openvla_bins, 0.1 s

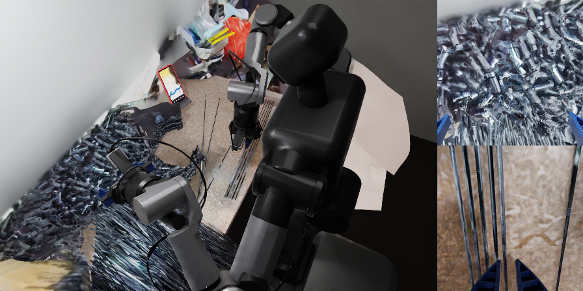R 101 -1 1255, 1 62 78, -93 -29 24, 13. L -291 99 913, -62 -8 78, 66 -58 47, 102. Camera 1031, 0 -61 -79

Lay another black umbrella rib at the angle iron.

120 131 125 128 128 128 30 128 128 128 128 128 128 255
